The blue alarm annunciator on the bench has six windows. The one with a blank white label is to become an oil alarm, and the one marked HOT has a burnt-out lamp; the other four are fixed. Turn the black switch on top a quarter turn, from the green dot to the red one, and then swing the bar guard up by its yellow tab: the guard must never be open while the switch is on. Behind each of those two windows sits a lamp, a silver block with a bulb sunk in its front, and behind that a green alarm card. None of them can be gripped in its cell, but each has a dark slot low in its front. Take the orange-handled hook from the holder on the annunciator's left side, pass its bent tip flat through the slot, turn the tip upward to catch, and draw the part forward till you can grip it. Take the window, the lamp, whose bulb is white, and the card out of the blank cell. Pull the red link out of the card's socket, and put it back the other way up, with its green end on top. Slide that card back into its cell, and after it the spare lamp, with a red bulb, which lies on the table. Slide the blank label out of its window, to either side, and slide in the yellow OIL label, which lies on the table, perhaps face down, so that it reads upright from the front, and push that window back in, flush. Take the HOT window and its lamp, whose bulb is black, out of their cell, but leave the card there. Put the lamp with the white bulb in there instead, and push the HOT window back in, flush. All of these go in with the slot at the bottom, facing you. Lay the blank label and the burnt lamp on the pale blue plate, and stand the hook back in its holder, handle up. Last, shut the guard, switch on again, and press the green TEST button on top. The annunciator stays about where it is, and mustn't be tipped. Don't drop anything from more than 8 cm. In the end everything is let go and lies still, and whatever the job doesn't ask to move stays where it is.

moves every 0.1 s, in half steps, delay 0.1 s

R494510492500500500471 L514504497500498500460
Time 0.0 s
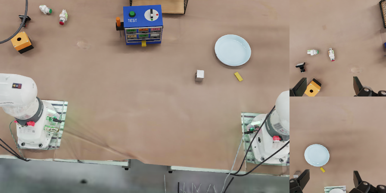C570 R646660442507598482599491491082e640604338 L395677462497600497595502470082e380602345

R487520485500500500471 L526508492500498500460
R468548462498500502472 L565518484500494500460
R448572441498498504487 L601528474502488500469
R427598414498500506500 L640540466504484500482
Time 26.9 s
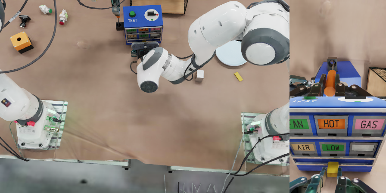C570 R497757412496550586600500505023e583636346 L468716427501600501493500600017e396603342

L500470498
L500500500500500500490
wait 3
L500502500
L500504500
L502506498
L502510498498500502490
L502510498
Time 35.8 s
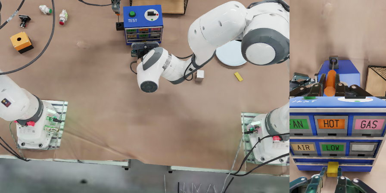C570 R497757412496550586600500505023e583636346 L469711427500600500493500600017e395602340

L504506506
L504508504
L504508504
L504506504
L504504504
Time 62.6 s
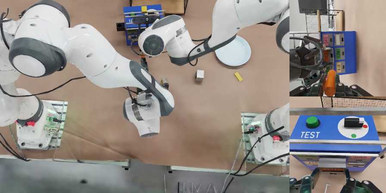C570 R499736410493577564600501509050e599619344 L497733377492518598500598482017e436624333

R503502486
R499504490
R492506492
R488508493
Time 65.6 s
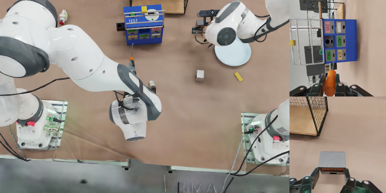C570 R571753434498575566600498505050e622612348 L484731372493518598500598482017e429618330

R471540524494494504490 L504506498
R475522513496494504490 L504506498
R478512507496494504490 L504506500
R482508505496494504490 L504506500
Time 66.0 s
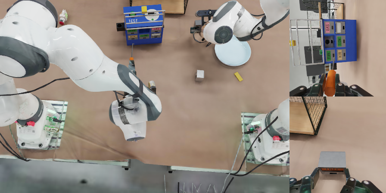C570 R571758438498576565600498505050e621616354 L484731372493518598500598482017e429618330

R482510503496494504490 L504506500
R484510503496494504490 L504506500
R486510503496496502490 L504506500
R492512502 L504504500
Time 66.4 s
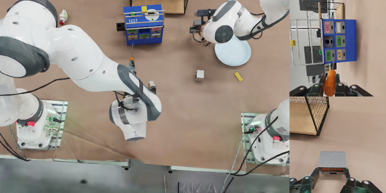C570 R569758438496576565600499507050e621616354 L484731372493518598500598482017e430618330

R496510502 L506502500
R500508502 L506500500
L504498500
L502496502
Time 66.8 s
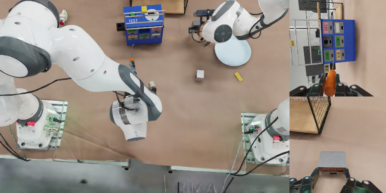C570 R568760438495577564600500507050e620618356 L484732372492518598500598481017e430618331

R502496500 L500496502
R502494500 L500496502
R502494498 L500496502
R502496498 L500496502
R502496498 L500496500
R502496498
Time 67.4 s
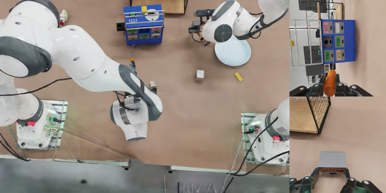C570 R568760439495577564600500508050e620618356 L485732372492518598500598482017e430618331

R502496498
R502496498
R502496498
R502496498504500500490 L512500505502504500490
R502498498506500502490 L525500513502506500490
R502504496514502501490 L544500541502512500490
R502510494518504503490 L562502565500514502490
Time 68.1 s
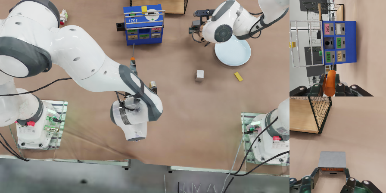C570 R568760439494576564600500509050e620618356 L486731373494517598500599483017e430619331

R501518490520506503490 L557508589498512502490
R501524486516506503490 L548514605494510504490
R501524490512506503490 L528516603494506504490
R500524494506504502490 L511518593494504504490
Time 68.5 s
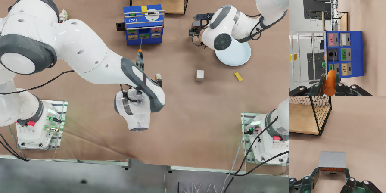C570 R568761438495571570600499508050e620618356 L494730385500514599500599486017e431619334

R498520498504504502490e509514520 L504520572494502502490
R498516498e513512519 L503520554494504502490
R498514500 L506518534494504502490
R502514498 L507516524494504502490
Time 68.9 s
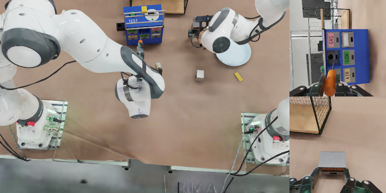C570 R568762438495570571600500507050e620619357 L494731396500514599500599486017e430620338

R504512500502502500528 L509514514494504502490
R500512498504500500528 L509512510494504502490
R500502494502500500528 L508512508494504502490
R499494488502500500518e514494499 L506512508494502502490
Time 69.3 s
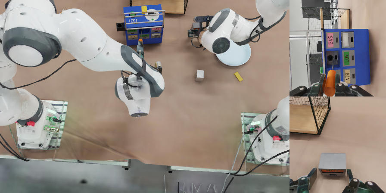C570 R568763438495569572600500507065e622619358 L494732397500514599499599486017e430620339

R503468478500502502507e519476479 L506512508494502502490
R506446472 L506512508494502502490
R508426461 L506510508494502502490
R507410453 L502506508
